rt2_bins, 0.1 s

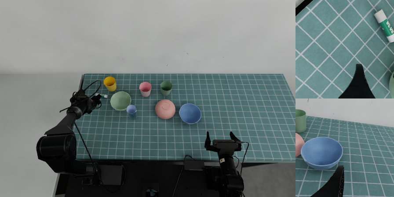R 177 -316 182, 93 -8 -36, -2 -99 17, 100. L 353 348 104, 41 7 -91, 68 -68 26, 44. Camera -36 16 947, 46 2 -89, 3 -100 -1

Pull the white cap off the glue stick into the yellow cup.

0 128 128 128 128 128 128 0 138 131 124 124 136 139 148
